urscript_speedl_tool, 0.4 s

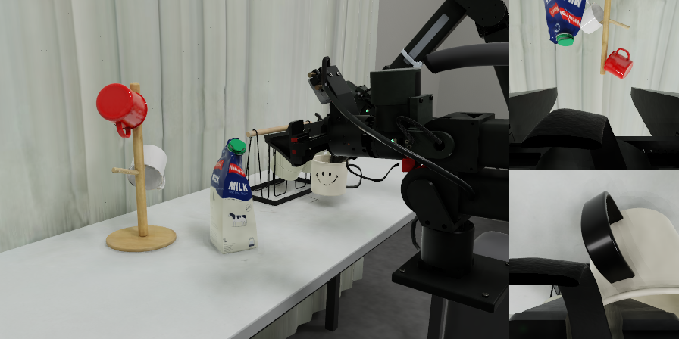R 205 285 1195, -41 85 35, -65 0 -76, 9. L 53 124 721, -76 8 64, -64 5 -77, 84. Camera 374, 0 24 97, 100 -1 0

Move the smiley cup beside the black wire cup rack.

speedl(in_tool([-0.009, 0.095, 0.005, 0.00, 0.00, 0.00]), a=5) # right
rq_move(255) # right
speedl(in_tool([0.000, 0.000, 0.000, 0.00, 0.00, 0.00]), a=5) # left
rq_move(0) # left
